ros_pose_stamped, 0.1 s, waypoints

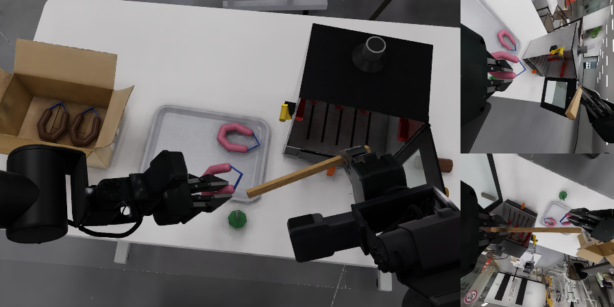R 411 -116 293, 69 21 -69, 60 36 71, 10. L 370 76 152, 36 -76 -54, -90 -44 1, 17. Camera 153 21 894, 37 6 -93, 17 -99 0
right_pose: {position: {x: 0.4115, y: -0.1155, z: 0.2927}, orientation: {x: 0.482, y: 0.784, z: 0.293, w: 0.258}}
right_gripper: {position: 0.0099}
left_pose: {position: {x: 0.3703, y: 0.0762, z: 0.1521}, orientation: {x: 0.744, y: -0.463, z: 0.405, w: 0.261}}
left_gripper: {position: 0.0169}

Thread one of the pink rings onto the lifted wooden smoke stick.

right_pose: {position: {x: 0.4120, y: -0.1156, z: 0.2926}, orientation: {x: 0.485, y: 0.784, z: 0.290, w: 0.257}}
right_gripper: {position: 0.0000}
left_pose: {position: {x: 0.3298, y: 0.0804, z: 0.1904}, orientation: {x: 0.691, y: -0.392, z: 0.508, w: 0.333}}
left_gripper: {position: 0.0101}
